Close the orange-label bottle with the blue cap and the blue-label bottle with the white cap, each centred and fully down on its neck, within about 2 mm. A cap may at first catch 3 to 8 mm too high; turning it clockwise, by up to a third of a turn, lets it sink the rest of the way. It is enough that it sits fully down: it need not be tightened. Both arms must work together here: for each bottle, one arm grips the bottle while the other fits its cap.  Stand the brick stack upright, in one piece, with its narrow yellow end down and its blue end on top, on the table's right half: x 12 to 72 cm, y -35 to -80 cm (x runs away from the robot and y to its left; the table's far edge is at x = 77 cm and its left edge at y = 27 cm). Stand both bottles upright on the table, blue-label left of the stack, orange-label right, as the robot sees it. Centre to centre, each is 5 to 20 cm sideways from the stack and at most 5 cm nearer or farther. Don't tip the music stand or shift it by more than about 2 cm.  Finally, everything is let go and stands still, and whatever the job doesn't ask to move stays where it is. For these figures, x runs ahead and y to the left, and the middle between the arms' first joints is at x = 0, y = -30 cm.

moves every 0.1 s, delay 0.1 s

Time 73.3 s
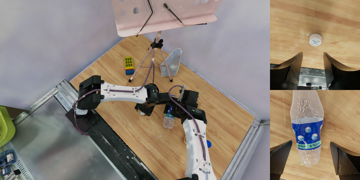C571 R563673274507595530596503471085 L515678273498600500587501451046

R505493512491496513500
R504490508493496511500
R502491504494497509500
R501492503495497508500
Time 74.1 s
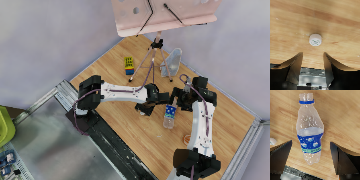C571 R566671283491597520594515471085 L515678273498600500587501451046

R503497500
R503497501
R503498502
R503498501
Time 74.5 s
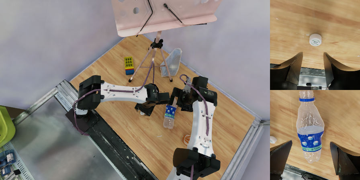C571 R566670282490598519594516470085 L515678273498600500587501451046

R503498502
R503498502
R503498502
R503498502
R504498502502498501500
R503499502
R503499501
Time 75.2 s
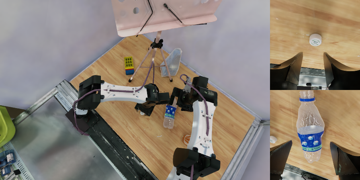C571 R566670282489598519594516471085 L515678273498600500587501451046

R503499501
R503499501
R503499501
R503499501
R503499501
R502499501
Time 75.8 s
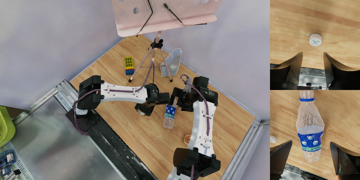C571 R566670282489597519594516471085 L515678273498600500587501451046

R502499502
R501499502
R501499502
R501499502
R501499502
R501499502
R500505502500499500500 L500503500
R498511502498498501500 L501507500
R496520502496498501500 L501512500
R494526503495497501500 L501517499
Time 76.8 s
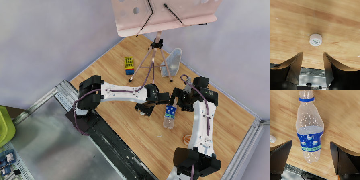C571 R566671282488598519594517472085 L515678273498600500587502451046

R492529501494497502500 L502520500
R493526502495497501500 L503520500
R494522503496497501500 L504518500
R493518504497496500500 L505516500
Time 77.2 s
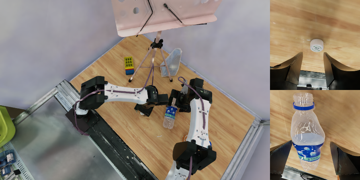C571 R566680281486598512594517471085 L514683273496600500587503451046

R493513504498496500500 L504512500
R493509503498496500500 L504509500
R495504503 L503506500
R496501503 L503504500
